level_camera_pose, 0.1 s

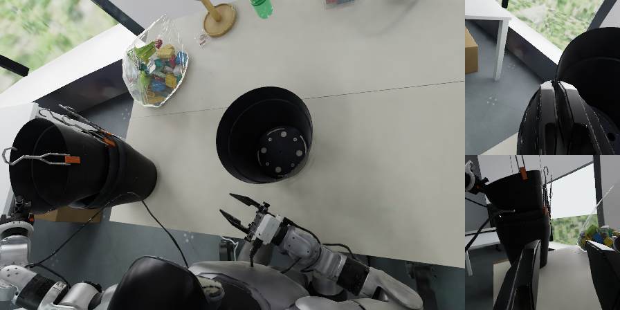R -266 529 50, -78 -36 51, 50 13 86, 34. L -783 375 69, -62 23 75, 67 -33 66, 3. Camera 718, -42 87 27, 90 44 0
R434632263422464551550513586034 L304594267438523575567467566003

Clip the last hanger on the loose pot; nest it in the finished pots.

L302598269435525572566470569000
